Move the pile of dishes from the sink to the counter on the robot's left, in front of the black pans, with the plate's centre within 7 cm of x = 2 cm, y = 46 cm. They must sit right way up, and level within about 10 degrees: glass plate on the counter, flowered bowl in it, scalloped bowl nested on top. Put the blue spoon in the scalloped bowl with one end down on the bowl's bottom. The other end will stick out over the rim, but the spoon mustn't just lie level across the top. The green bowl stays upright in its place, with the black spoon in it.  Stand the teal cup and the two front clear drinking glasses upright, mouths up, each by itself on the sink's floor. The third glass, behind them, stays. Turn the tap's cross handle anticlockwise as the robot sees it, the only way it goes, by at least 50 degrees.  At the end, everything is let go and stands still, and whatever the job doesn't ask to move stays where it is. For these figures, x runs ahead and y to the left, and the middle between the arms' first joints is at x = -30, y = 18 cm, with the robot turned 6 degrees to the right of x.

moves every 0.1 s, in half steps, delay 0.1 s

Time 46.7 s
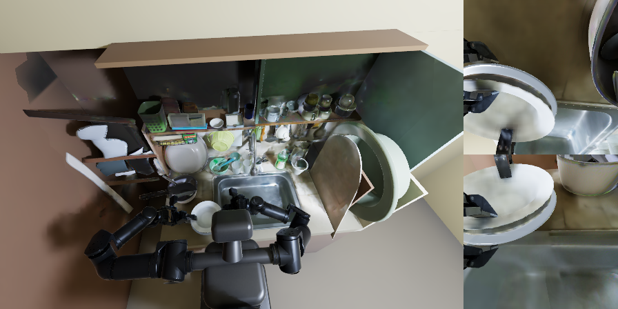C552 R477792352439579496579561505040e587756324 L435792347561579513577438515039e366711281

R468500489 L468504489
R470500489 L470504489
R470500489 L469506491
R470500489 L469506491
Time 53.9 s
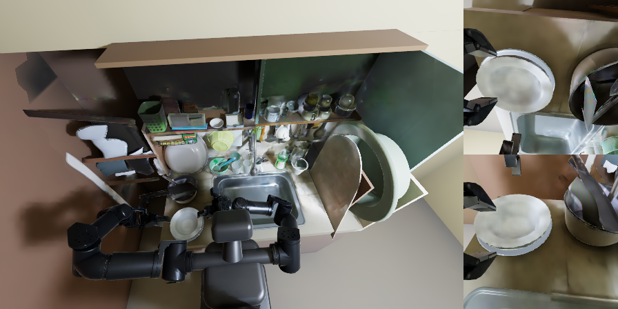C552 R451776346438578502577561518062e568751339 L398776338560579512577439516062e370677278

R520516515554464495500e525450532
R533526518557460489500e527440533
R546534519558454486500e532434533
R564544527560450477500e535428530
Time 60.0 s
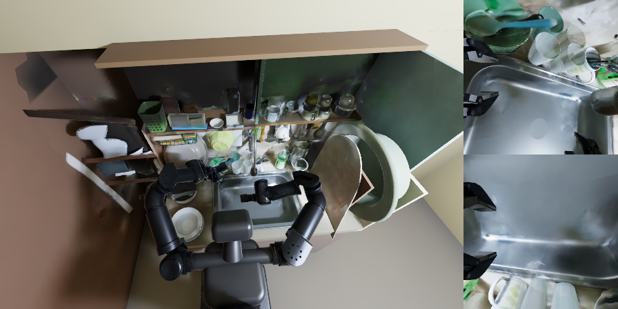C552 R545792393507584555489446584062e596698345 L483776416545583533532520407045e418679344

L546518550517520507500e540544523
L541518546512516507500e534546521
L540514539511514505500
L537512535511514505500
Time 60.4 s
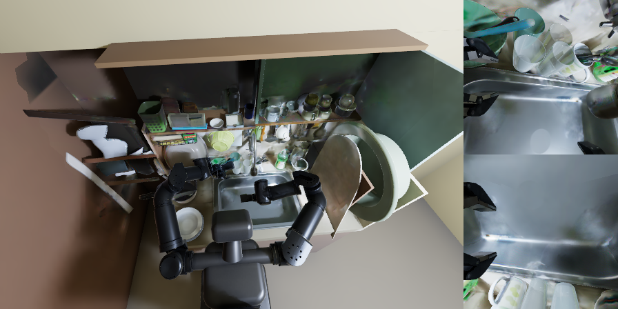C552 R545792393507584555489446584062e596698345 L491779426545582536518531407045e426685348

L531512530509512504500
L524512525509510504500
L516510518505506504500e508534508
L513508514503506503500e502532505
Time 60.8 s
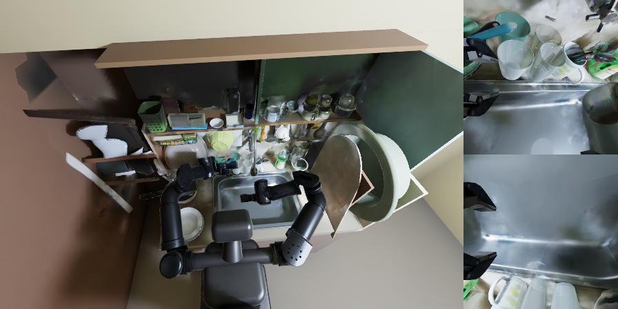C552 R545792393507584555489446584062e596698345 L496780432545581538509538408045e432690350

L518504514503504497500
L513506510504504500500
L512506507
L511504509502504501500
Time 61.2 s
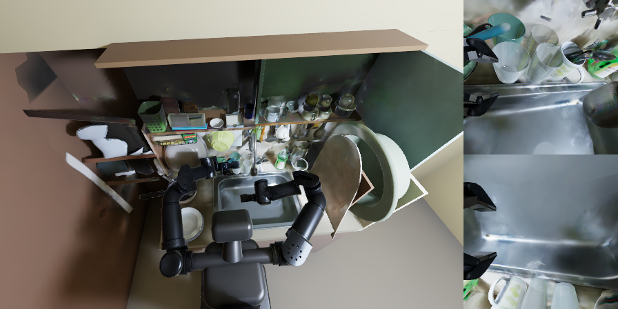C552 R545792393507584555489446584062e596698345 L499781435546580539506541409045e433695351

L509504508504504502500e499524502
L509506508504504502500e497526501
L510504502
L504504502
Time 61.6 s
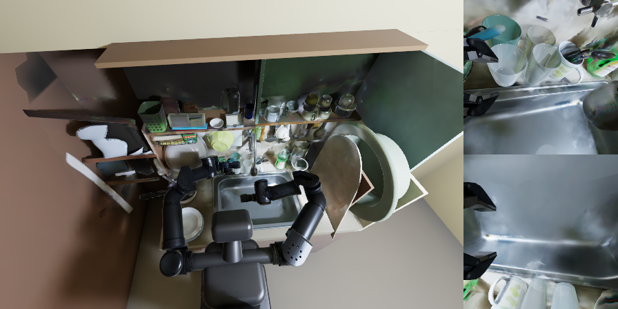C552 R545792393507584555489446584062e596698345 L500781436546580539503543410045e434698351

hold
hold
L503500497
L503500497
L503500499
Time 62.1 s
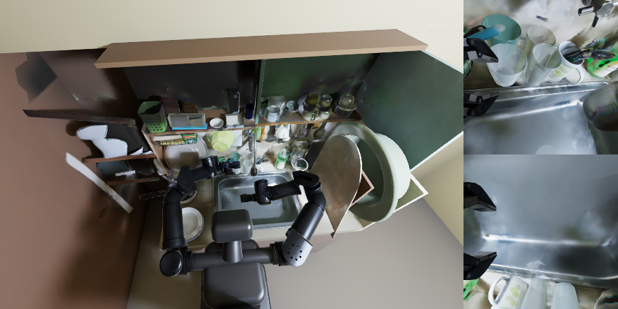C552 R545792393507584555489446584062e596698345 L500782436546580539503543410045e434699351

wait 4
L511504505506500500500
L519508510511500500500
L521518507508500501500
L518520510
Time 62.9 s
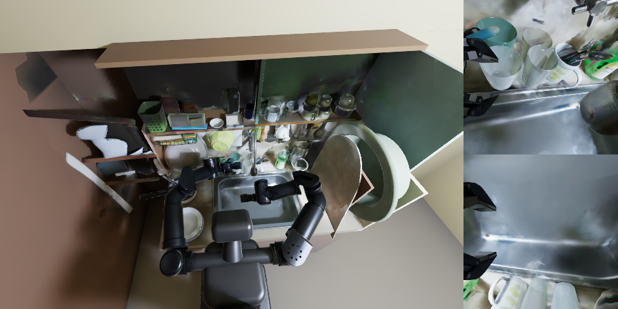C552 R545792393507584555489446584062e596698345 L503782438546577543503547412045e436700351

L515524511
L512524512e513542501
L511526509e512544498
L514526508
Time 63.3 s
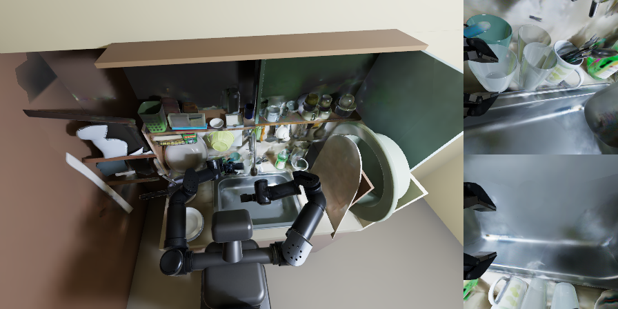C552 R545792393507584555489446584062e596698345 L506786441546577544502549413045e440706351

L513526510
L513524510
L507516505502500501477
L503508499499498497477
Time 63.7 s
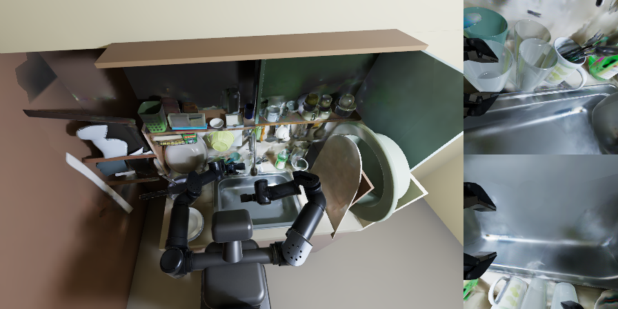C552 R545792393507584555489446584062e596698345 L509790443546577544502549413041e444712351

L498504499500500500486
L496502500
L496502500
L496502500
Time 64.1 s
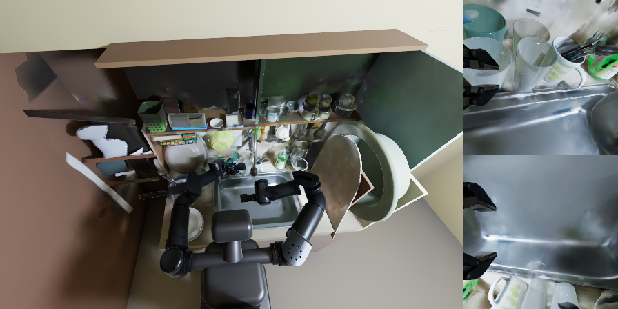C552 R545792393507584555489446584062e596698345 L509791443546577544503549413023e444713351

L496502500
L497504492499500502493
L498506484499500502493
L502506479500500500490
L500506478498500499493
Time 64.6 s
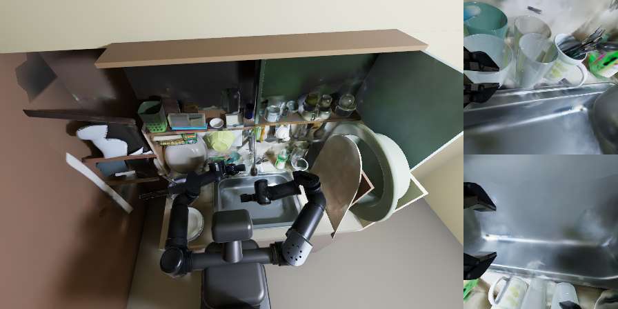C552 R545792393507584555489446584062e596698345 L509792441545577545503549413016e442713351

L501508477498500499495
L500508478e475510498
L502506486500502500488e481512499
L506502492497500497489
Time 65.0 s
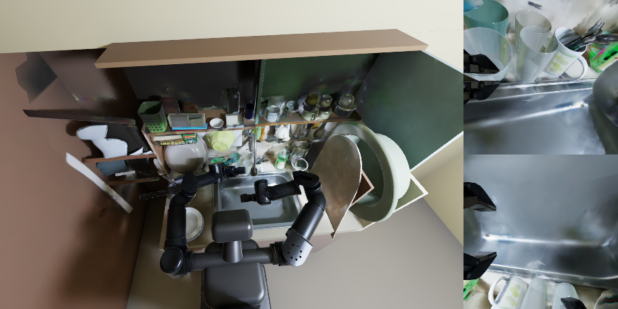C552 R545792393507584555489446584062e596698345 L508793437545577545502549413009e439712351

L504498500498500499493
L502496501501500498493
L504496502501500498493
L505490489
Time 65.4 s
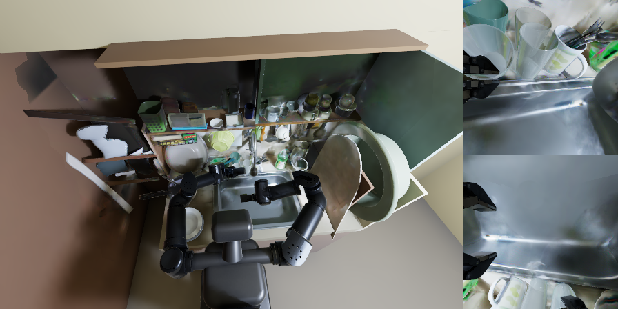C552 R545792393507584555489446584062e596698345 L508793436546577544502548413008e437713351

L504484480
L503478477
L502476479
L503476477
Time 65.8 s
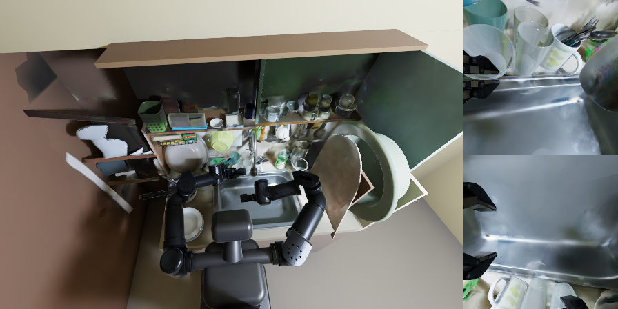C552 R545792393507584555489446584062e596698345 L509791432546577544503548412008e434710351

L503476477
L502478479e476494496
L504478480e477498497
L506488485
